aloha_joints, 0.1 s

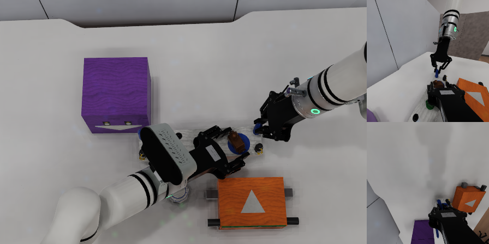R joints 67 104 -113 -21 83 67 98, 423 -84 77, 1 42 -91, -100 3 1, 13. L joints -28 -118 -64 -44 -122 32 289, 396 -32 59, 42 -76 -49, -87 -48 1, 52. Camera 162 78 931, 31 -2 -95, -8 -100 0
[-0.481, -2.056, -1.110, -0.771, -2.122, 0.564, 5.047, 0.83, 1.171, 1.822, -1.975, -0.375, 1.455, 1.171, 1.716, 0.21]

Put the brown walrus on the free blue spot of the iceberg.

[-0.485, -2.050, -1.100, -0.771, -2.133, 0.557, 5.046, 0.87, 1.171, 1.822, -1.975, -0.375, 1.455, 1.171, 1.716, 0.00]
